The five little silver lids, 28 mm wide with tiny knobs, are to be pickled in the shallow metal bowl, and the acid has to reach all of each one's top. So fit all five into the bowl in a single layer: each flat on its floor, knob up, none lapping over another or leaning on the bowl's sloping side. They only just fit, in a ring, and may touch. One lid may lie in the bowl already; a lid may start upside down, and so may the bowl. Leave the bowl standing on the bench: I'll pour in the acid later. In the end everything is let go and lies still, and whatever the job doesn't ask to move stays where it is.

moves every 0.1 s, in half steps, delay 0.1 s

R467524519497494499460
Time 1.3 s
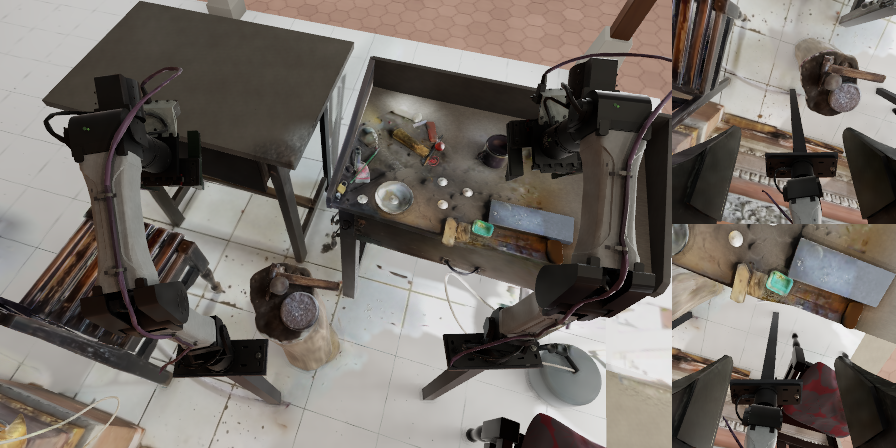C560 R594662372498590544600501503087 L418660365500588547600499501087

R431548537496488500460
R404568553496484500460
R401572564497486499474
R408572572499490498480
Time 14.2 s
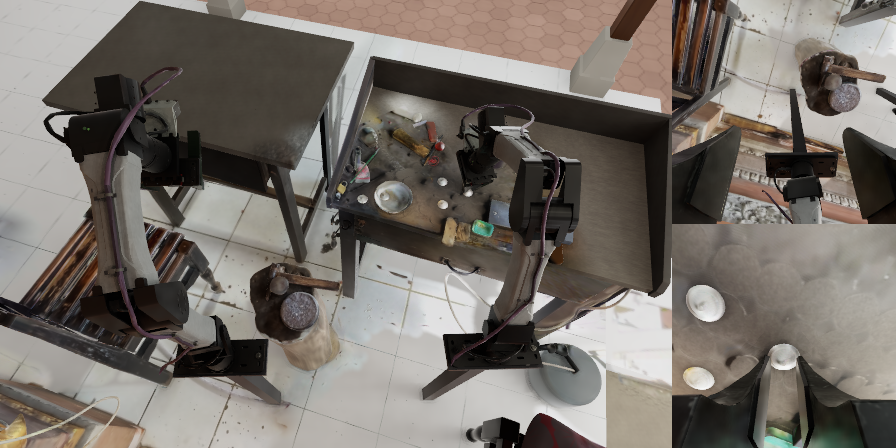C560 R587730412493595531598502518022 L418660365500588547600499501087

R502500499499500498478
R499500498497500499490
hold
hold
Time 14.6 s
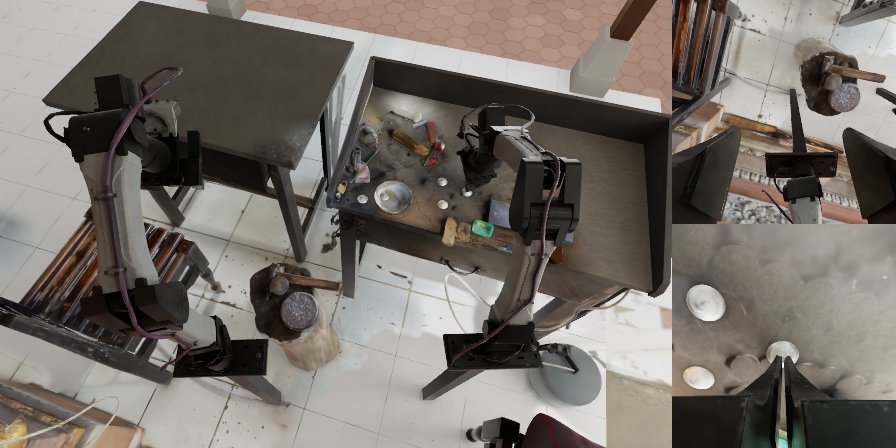C560 R587730412493595531598501518002 L418660365500588547600499501087

hold
R501458497
R501414497
R484392500
R468388500502498499498
R430420487
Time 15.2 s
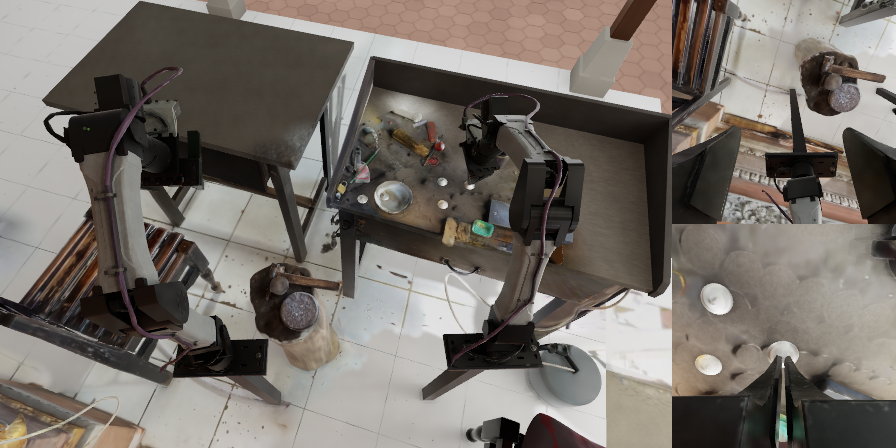C560 R587722414493595531598501518003 L418660365500588547600499501087

R396444479497498499498
R374454482
R373452492503502498498
R383452501506506499498
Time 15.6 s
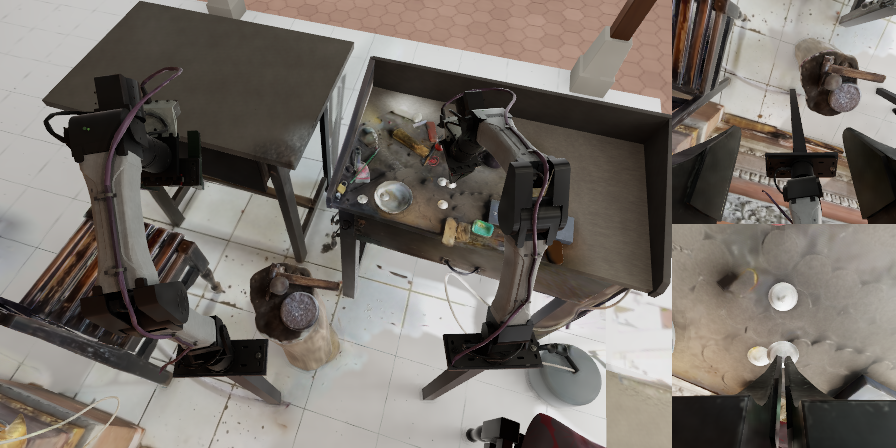C560 R571719412490596527597503524003 L418660365500588547600499501087

R388460502505510497498
R389474499502510496498
R390488497498510497498
R404502493495510496498
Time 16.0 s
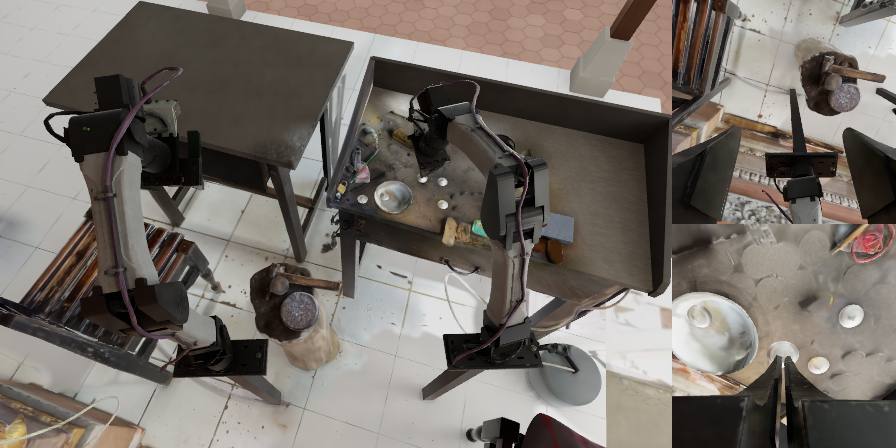C560 R551715413488594531596503527003 L418660365500588547600499501087

R418506494497510495498
R449510495497512495498
R470514496500512496498
R489506497500510496498
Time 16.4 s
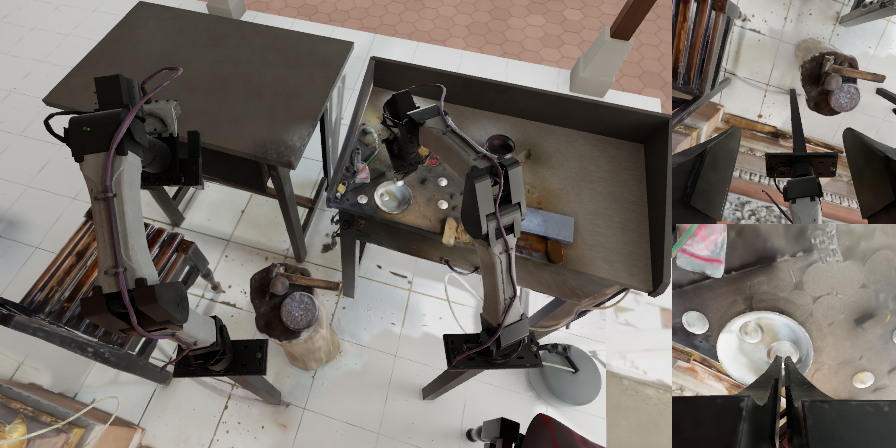C560 R537718412488595529596503528003 L418660365500588547600499501087

R498498501501510495498
R498498501501508495498
R498498501502506496498
R497496502502506496498
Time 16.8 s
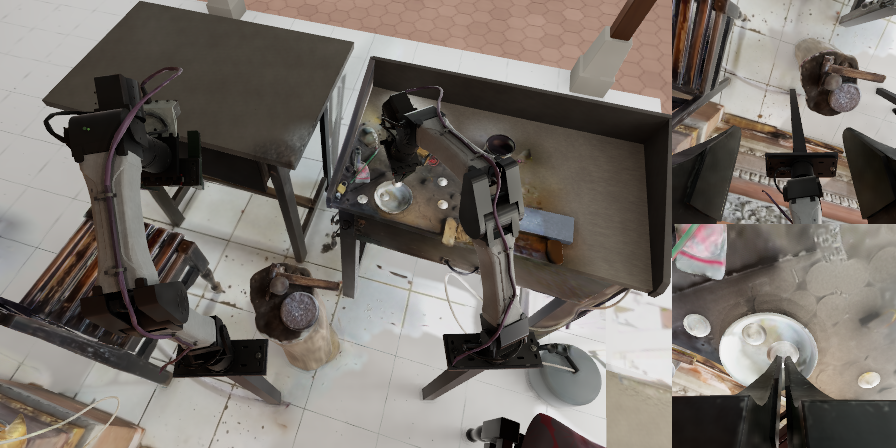C560 R537718412489595529597503526003 L418660365500588547600499501087

R497496502502506496498
R496496500
R497496502
R499496503
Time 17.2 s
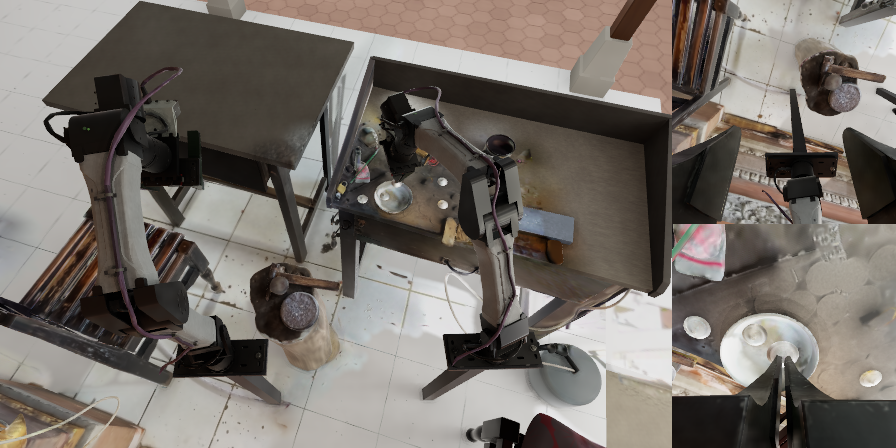C560 R536719412491595530597501524003 L418660365500588547600499501087

R501496502
R501496502
R501496502
R501496502
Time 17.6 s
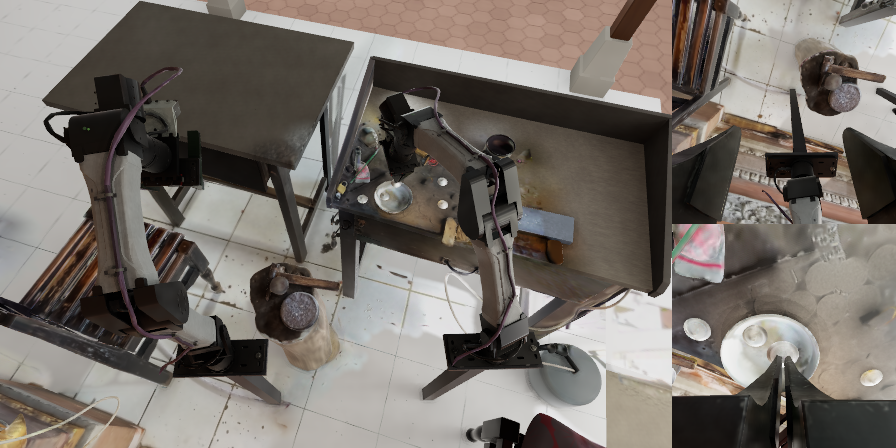C560 R536719412492595530597501523003 L418660365500588547600499501087

hold
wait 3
R501518497
R500534496
R500544496
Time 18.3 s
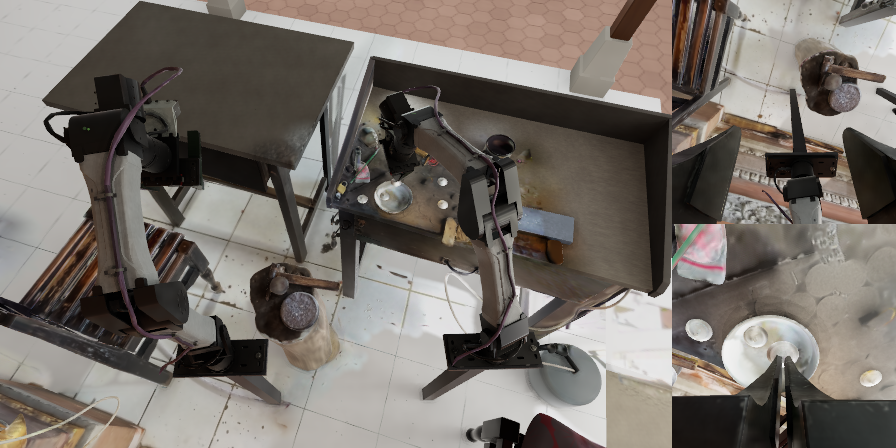C560 R536718412492595531597501523003 L418660365500588547600499501087

R500550496
R497544499
R495536503
R495534503
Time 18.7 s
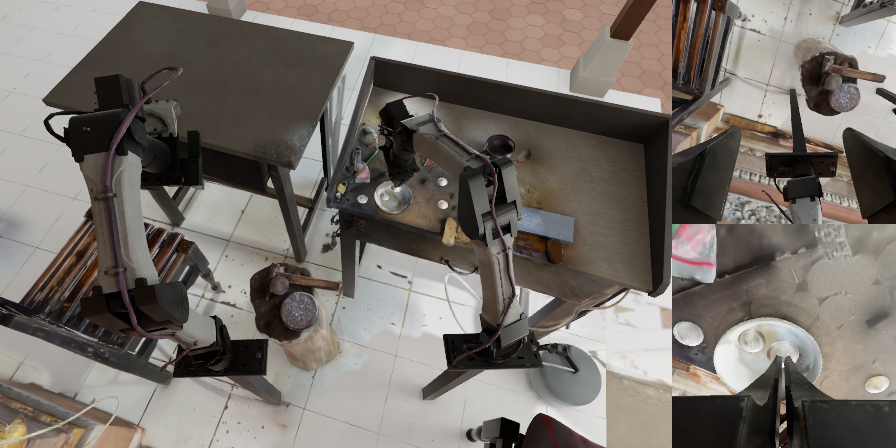C560 R536723411492595529597501523003 L418660365500588547600499501087

R495534503
R497536502
R497536499
R497532499
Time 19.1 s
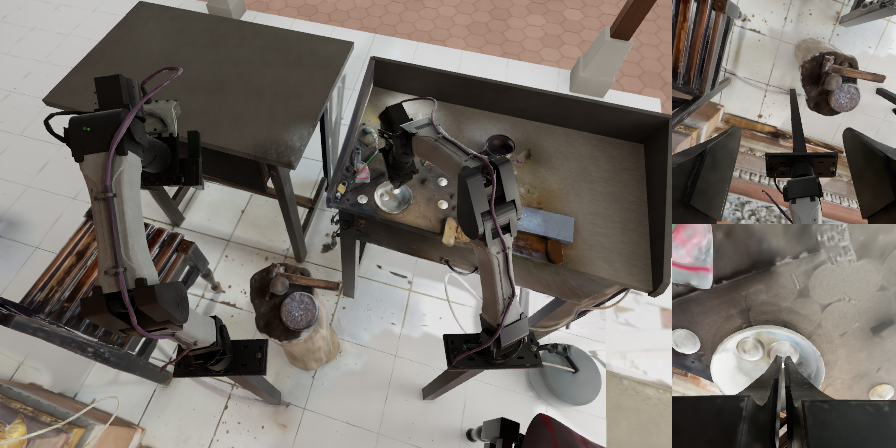C560 R536726411492595530597501523003 L418660365500588547600499501087

R497526499
R497520502
R497518499
R499518498
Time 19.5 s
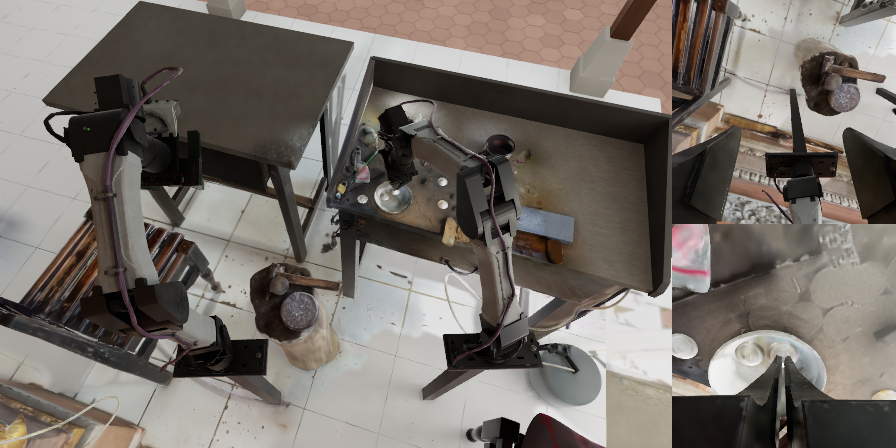C560 R536727412492595530597501523003 L418660365500588547600499501087

R499518498
R498518497
R499514498
R497508499
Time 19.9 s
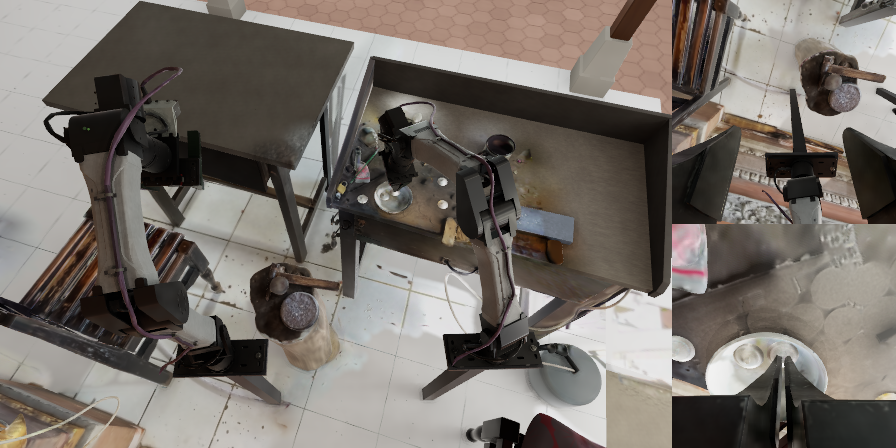C560 R536729411492595530597501523003 L418660365500588547600499501087

R497504502
hold
hold
hold
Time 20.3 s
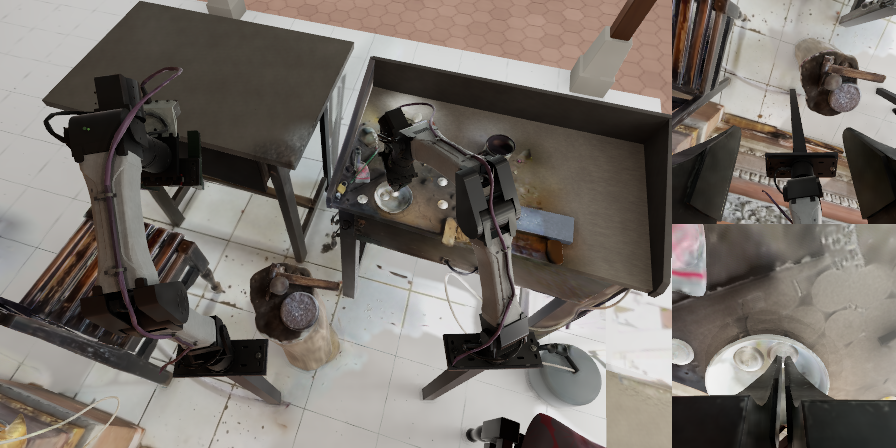C560 R536729412492595531597501523003 L418660365500588547600499501087

hold
R499502498498500501514
R499502498498500501510
R499502498498500501508
hold
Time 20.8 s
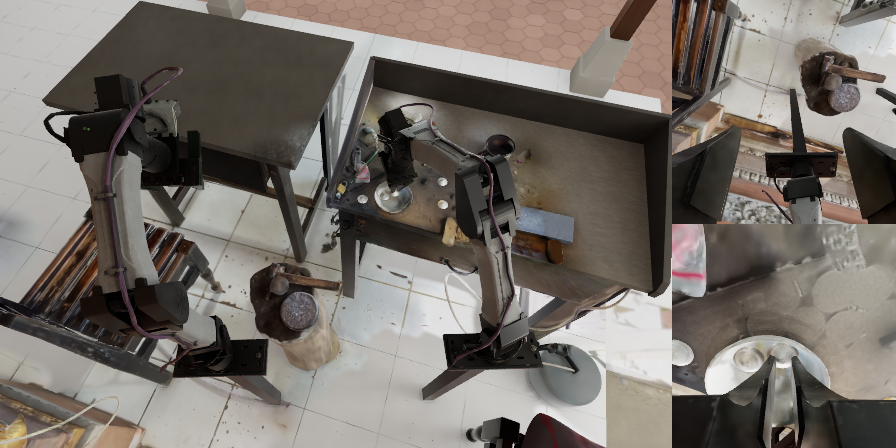C560 R536730412492595530597501523013 L418660365500588547600499501087

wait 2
R499452498
R499408498
R515390503500498500509
R531394505500498500509
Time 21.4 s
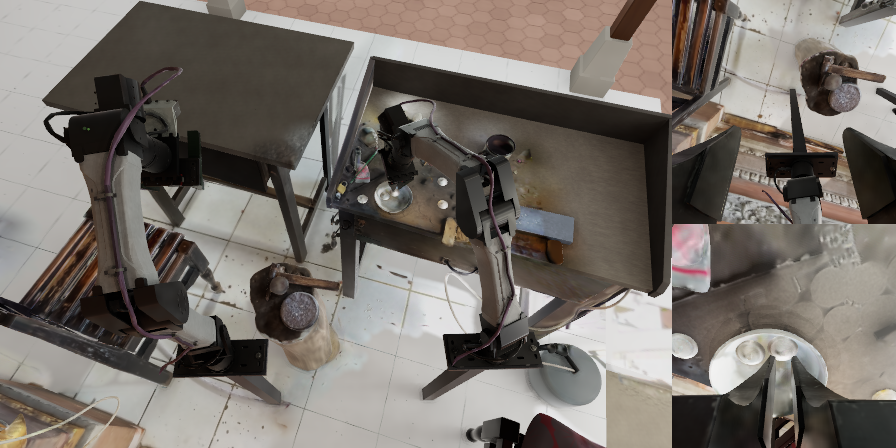C560 R536727412492595530597501523013 L418660365500588547600499501087

R570432501496496498507
R603452503495496499500
R624460514497494499500
R626458518501492502500
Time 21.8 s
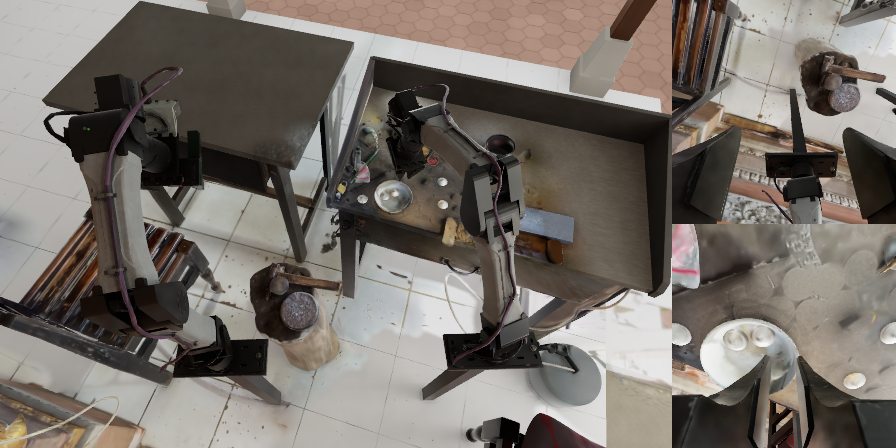C560 R544719415493595529598500522022 L418660365500588547600499501087

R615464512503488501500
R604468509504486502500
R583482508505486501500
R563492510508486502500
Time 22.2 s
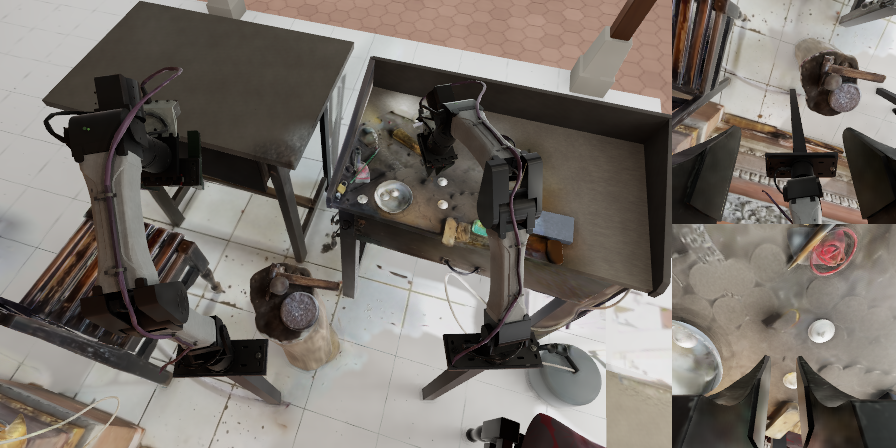C560 R563721418494596526598501521022 L418660365500588547600499501087

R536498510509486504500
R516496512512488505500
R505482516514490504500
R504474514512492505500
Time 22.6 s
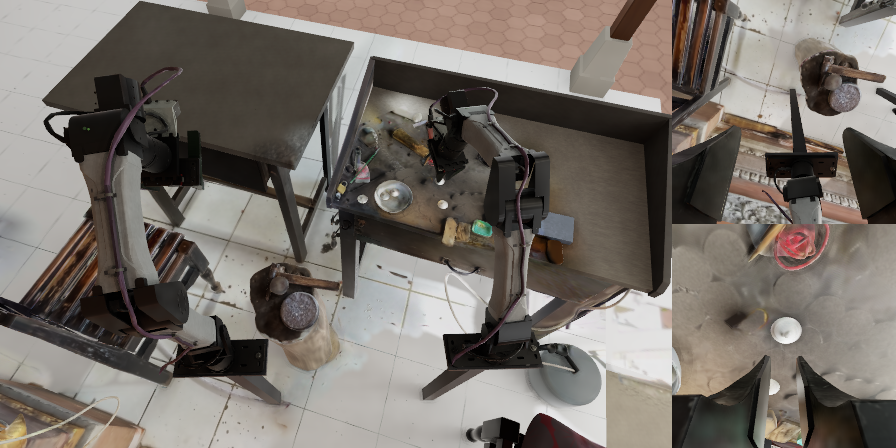C560 R569726418493597524597501524022 L418660365500588547600499501087

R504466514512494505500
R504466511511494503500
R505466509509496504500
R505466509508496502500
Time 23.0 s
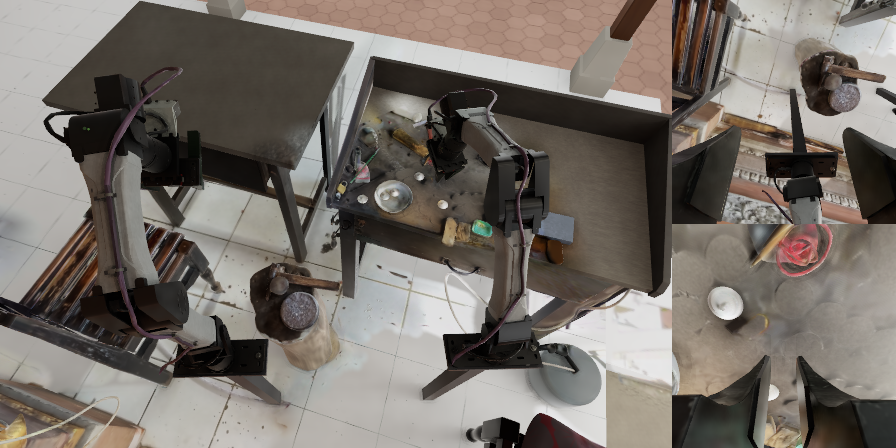C560 R569727419492596526597501526022 L418660365500588547600499501087

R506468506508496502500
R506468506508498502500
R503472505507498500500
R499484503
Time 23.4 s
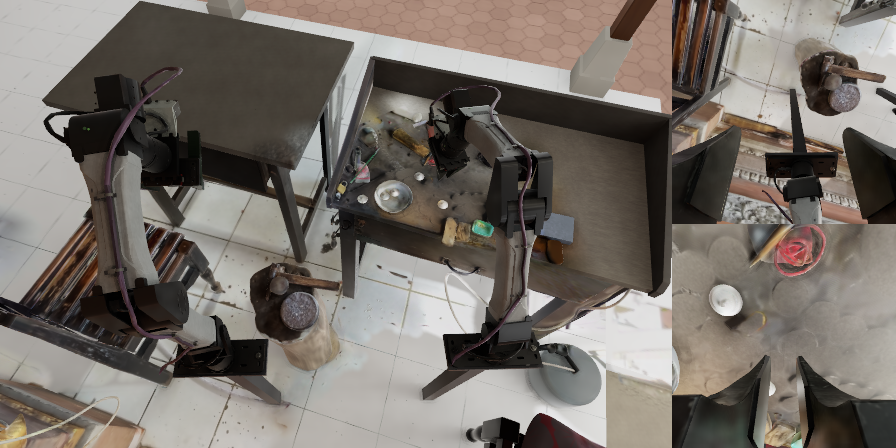C560 R570724419491595528596501527022 L418660365500588547600499501087

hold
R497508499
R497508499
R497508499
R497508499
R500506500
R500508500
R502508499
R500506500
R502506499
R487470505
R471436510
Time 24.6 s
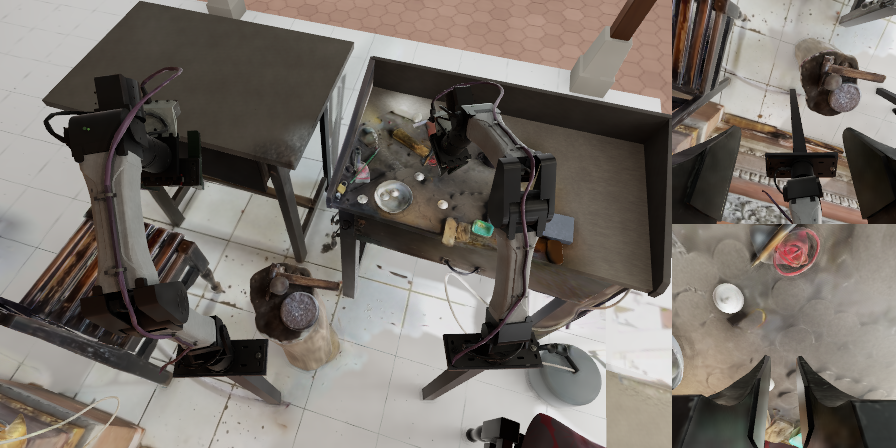C560 R570722420490595530596501528022 L418660365500588547600499501087

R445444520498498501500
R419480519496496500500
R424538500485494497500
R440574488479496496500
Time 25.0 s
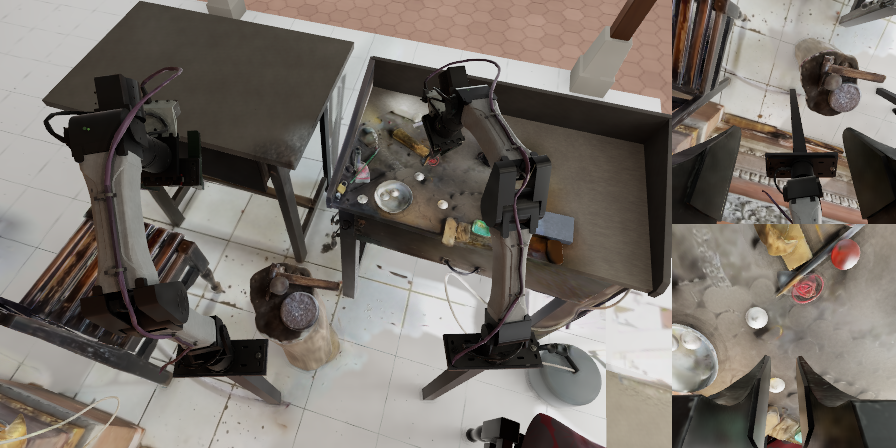C560 R561711427487592537595501532022 L418660365500588547600499501087

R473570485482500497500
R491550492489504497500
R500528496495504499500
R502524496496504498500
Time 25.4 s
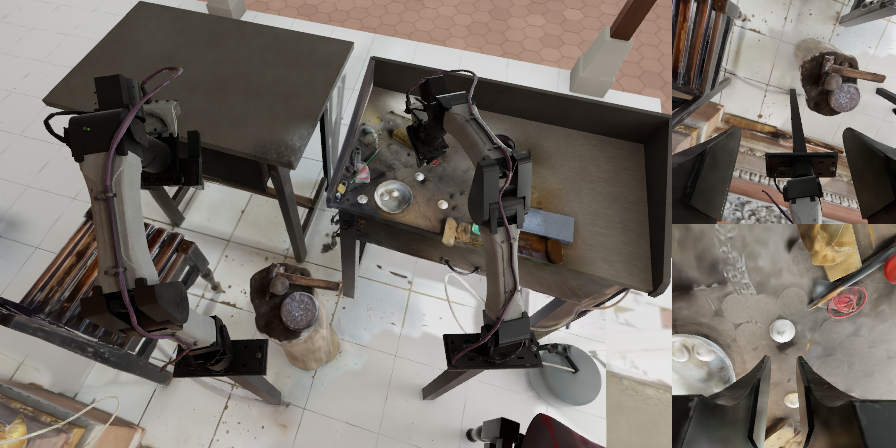C560 R555719426487594530594502535022 L418660365500588547600499501087

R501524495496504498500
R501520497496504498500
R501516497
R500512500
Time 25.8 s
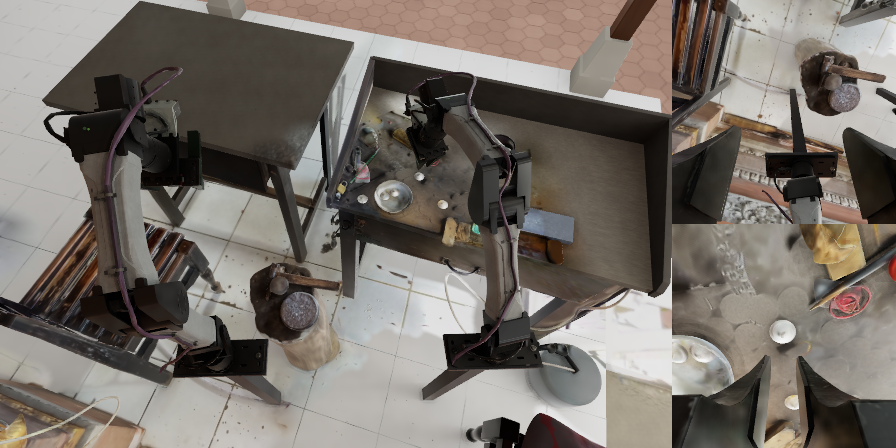C560 R555721425487595529594502535022 L418660365500588547600499501087

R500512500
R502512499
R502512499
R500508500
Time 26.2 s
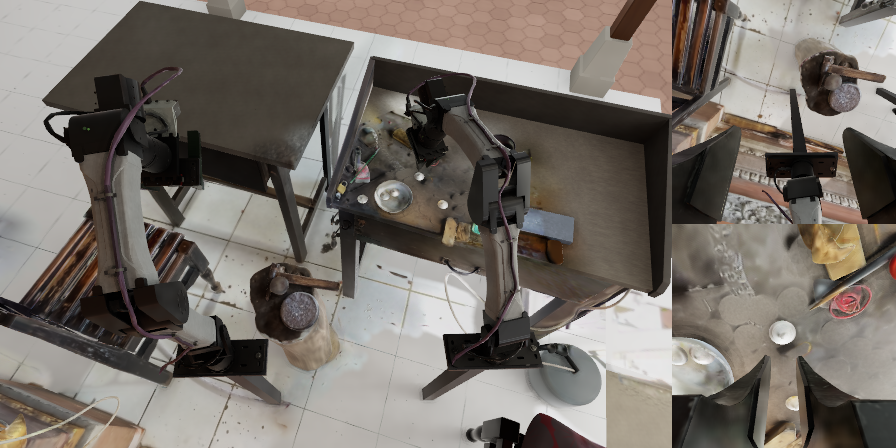C560 R555721425488595529594502533022 L418660365500588547600499501087

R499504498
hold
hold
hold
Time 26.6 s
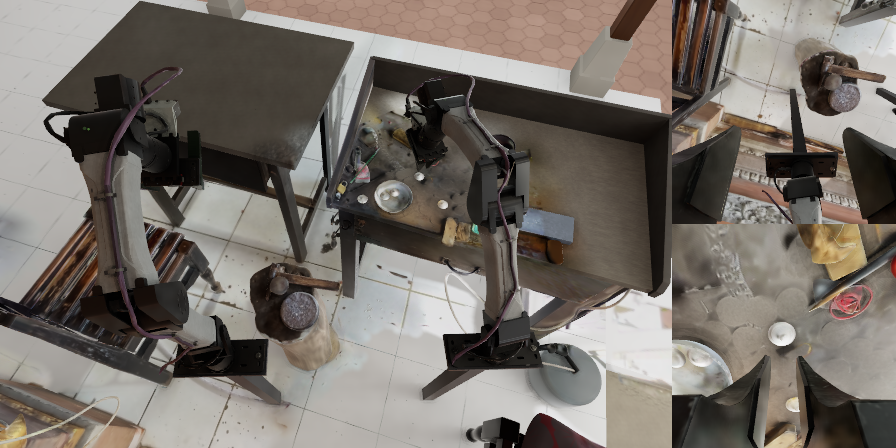C560 R555722425489595529594501533022 L418660365500588547600499501087

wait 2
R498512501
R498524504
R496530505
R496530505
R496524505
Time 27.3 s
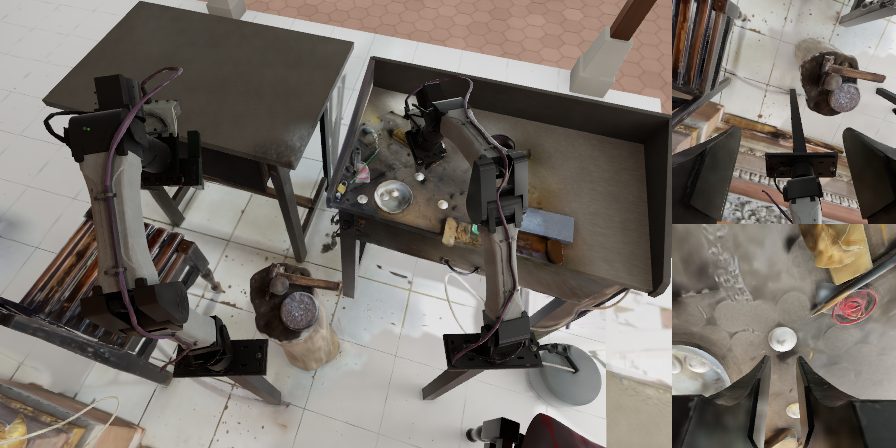C560 R555725425489595529594501533022 L418660365500588547600499501087

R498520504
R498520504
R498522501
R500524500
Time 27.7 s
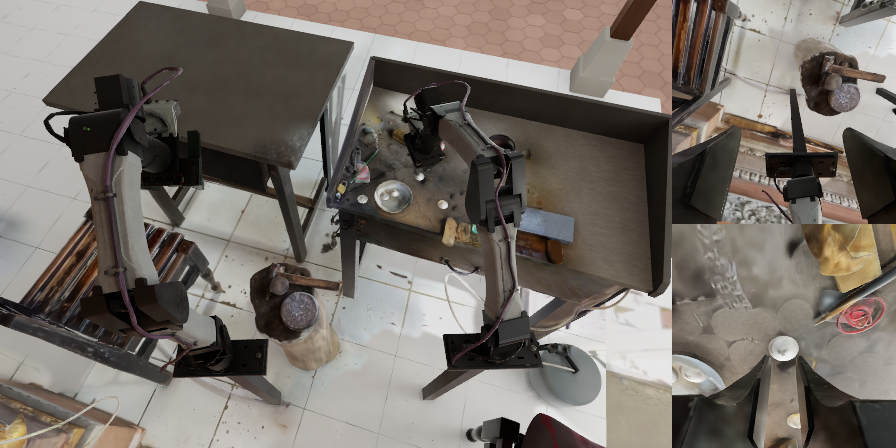C560 R555728426489595529594501533022 L418660365500588547600499501087

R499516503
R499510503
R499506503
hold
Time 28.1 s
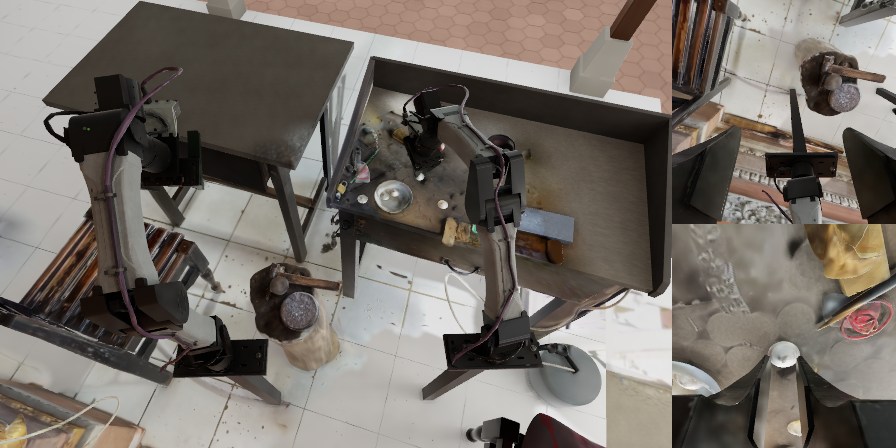C560 R555730426489595529594501533022 L418660365500588547600499501087

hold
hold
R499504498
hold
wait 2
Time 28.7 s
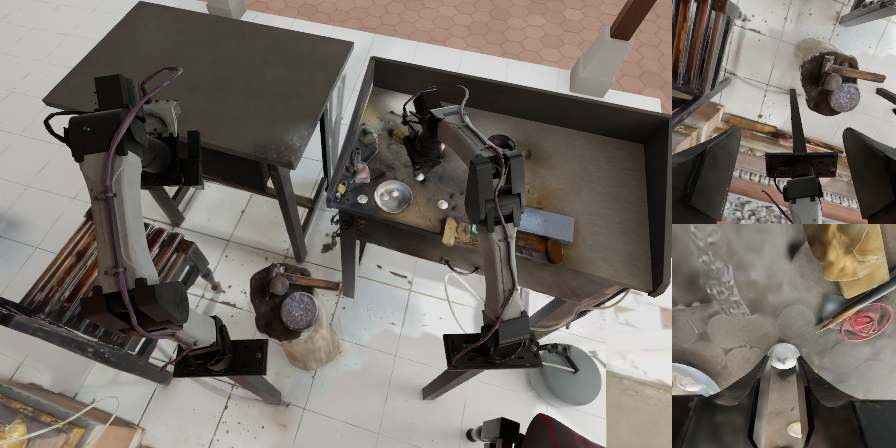C560 R555730426488595529594501533022 L418660365500588547600499501087

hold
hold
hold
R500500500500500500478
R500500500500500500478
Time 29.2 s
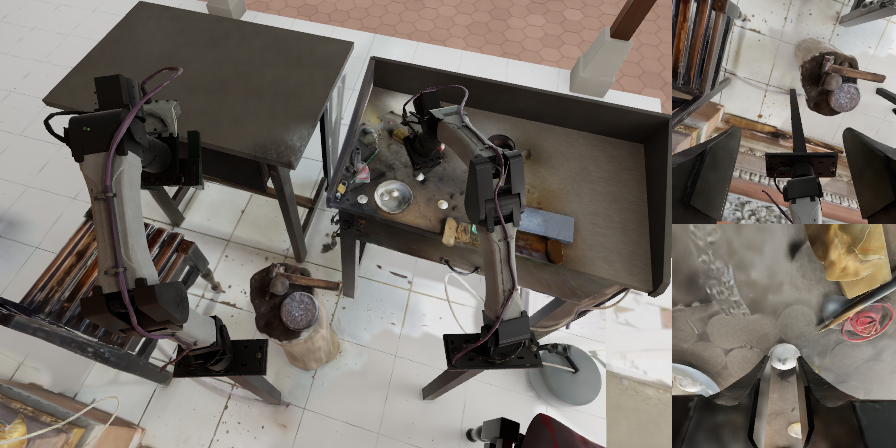C560 R554730426489595529594501533016 L418660365500588547600499501087

R500500500500500500489
hold
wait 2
R500458500
R500414500
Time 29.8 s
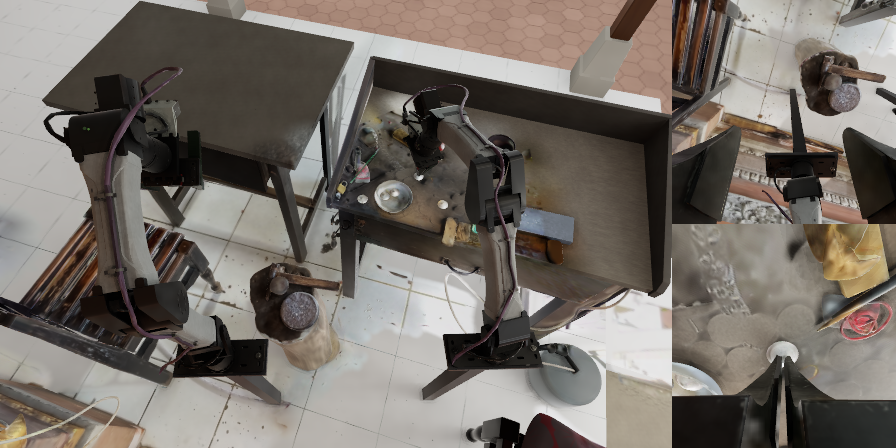C560 R554730426489595529594501533002 L418660365500588547600499501087

R489394488
R478388474
R452424433
R429438405
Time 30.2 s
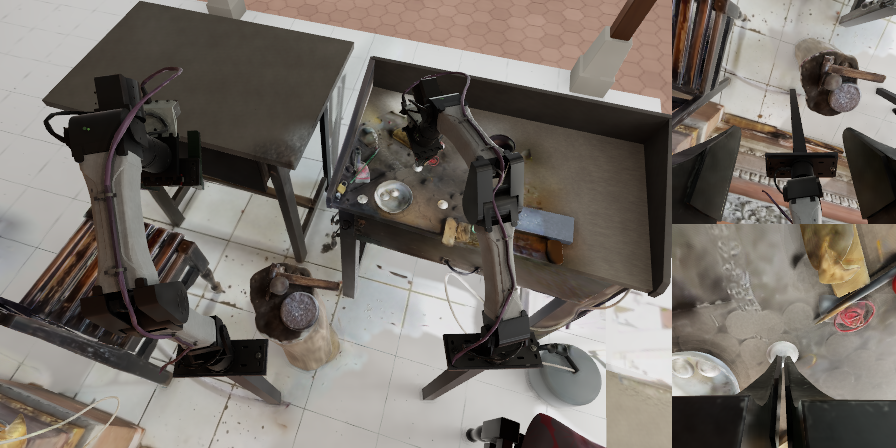C560 R552722427488595529594501533002 L418660365500588547600499501087

R414436395
R405428407511504503498
R416432435517506506498
R433444451518508508498
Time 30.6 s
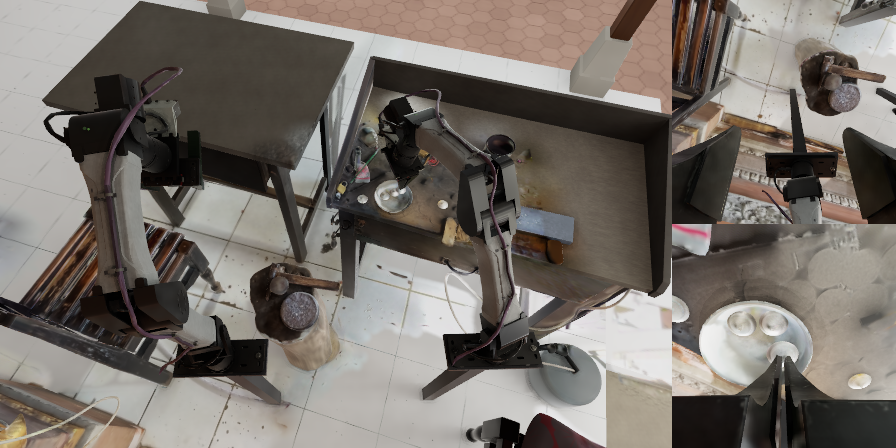C560 R537722408491597521593501537002 L418660365500588547600499501087

R459460473516510507498
R477470488516510507498
R489462504516508507498
R495450512517506506498
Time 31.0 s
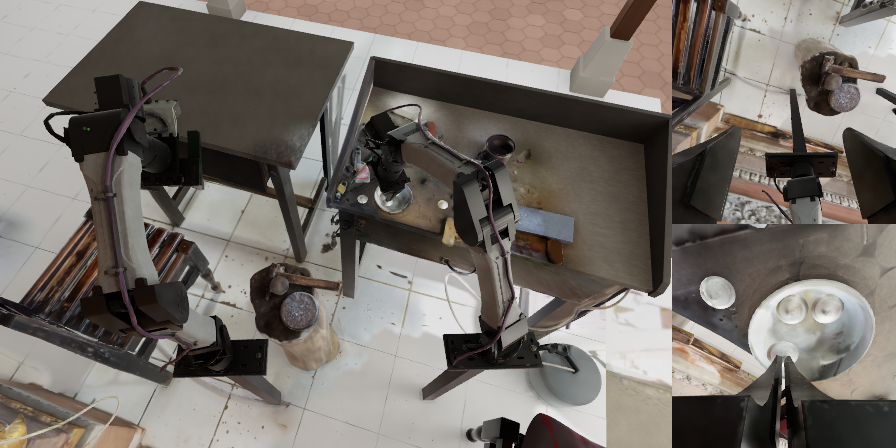C560 R530725400491597521594501535002 L418660365500588547600499501087

R496438516518504508498
R496438514516502507498
R499440510515502505498
R498440508513502506498
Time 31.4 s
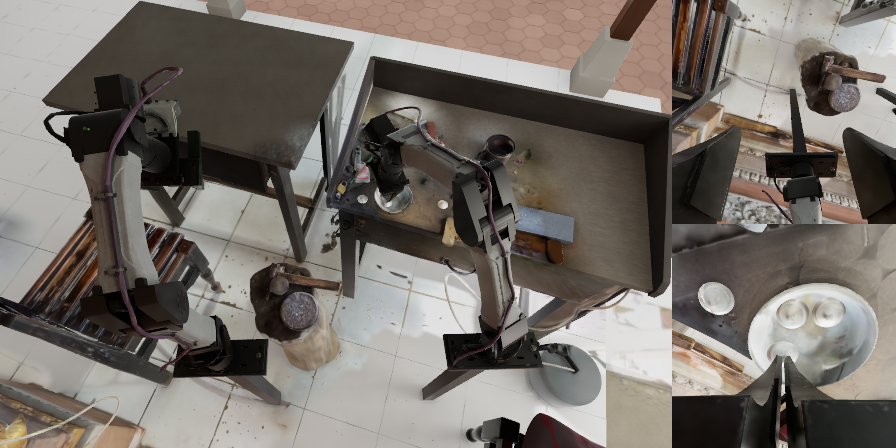C560 R530725401491597523594501533002 L418660365500588547600499501087

R500444507513502506498
R499460505509500504498
R501480502
hold
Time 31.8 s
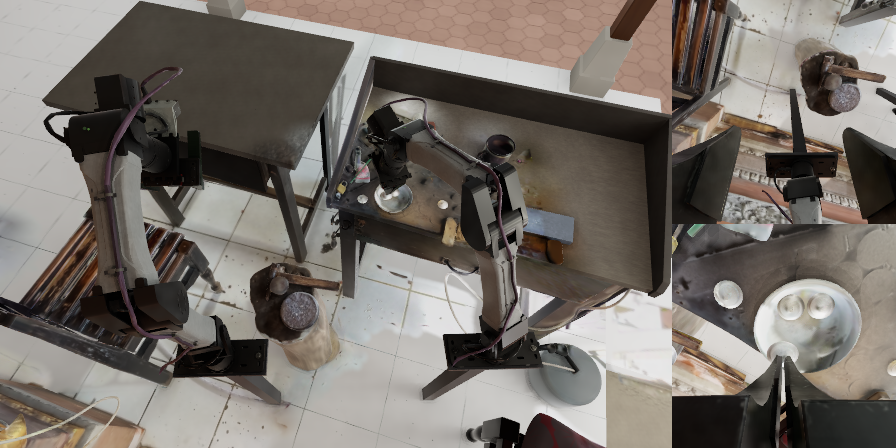C560 R529718402489595529594501533002 L418660365500588547600499501087

R502506499
R500506500
R502506499
R502506499
R500506500
R500506500
R500506500
R500506500
R500506500
R501524497
R501540497
R500550496
R499554498
